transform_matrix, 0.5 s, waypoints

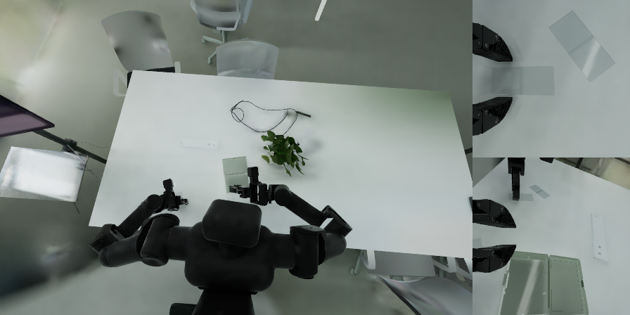R 261 20 197, 22 59 -77, 29 -80 -53, 27. L 161 345 17, 0 0 -100, 39 -92 0, 58. Camera 67 -8 1360, 31 2 -95, 7 -100 0
right matrix: 0.931 0.295 0.216 0.261 0.114 -0.796 0.594 0.020 0.347 -0.528 -0.775 0.197; gripper: 0.027
left matrix: 0.921 0.389 0.001 0.161 0.389 -0.921 -0.002 0.345 0.000 0.002 -1.000 0.017; gripper: 0.058

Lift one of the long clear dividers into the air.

right matrix: 0.931 0.295 0.216 0.261 0.115 -0.796 0.594 0.020 0.347 -0.528 -0.775 0.198; gripper: 0.026
left matrix: 0.922 0.387 0.000 0.162 0.387 -0.922 -0.005 0.343 -0.002 0.005 -1.000 0.009
